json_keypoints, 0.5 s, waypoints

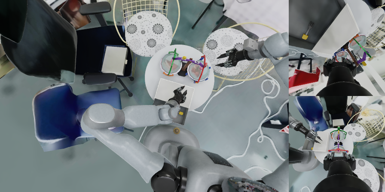R 603 -22 269, 1 41 -91, 100 -5 -1, 44. L 438 106 146, 67 -40 -63, 70 63 34, 32. Camera 221 327 1141, 12 2 -99, 20 -98 0
{"right": {"points": [601.9, -71.9, 378.7, 571.0, -20.6, 269.9, 635.0, -24.0, 269.0]}, "left": {"points": [358.3, 155.0, 220.9, 456.4, 122.6, 154.5, 420.0, 90.2, 136.9]}}

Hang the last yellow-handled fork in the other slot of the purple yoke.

{"right": {"points": [601.8, -71.8, 378.9, 570.6, -20.6, 270.0, 635.4, -23.9, 269.1]}, "left": {"points": [314.9, 124.3, 221.8, 374.9, 92.5, 119.4, 324.9, 81.4, 107.2]}}
